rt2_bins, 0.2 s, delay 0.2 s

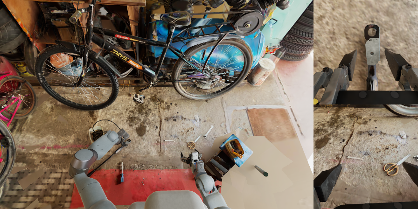R 418 -200 227, 80 15 -59, 17 -98 -2, 101. L 538 271 37, 18 -19 -96, -75 -67 -1, 49. Camera 72 56 1521, 49 -3 -87, -2 -100 2

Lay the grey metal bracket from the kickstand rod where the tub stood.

0 128 128 128 128 128 128 0 128 127 126 128 128 128 130
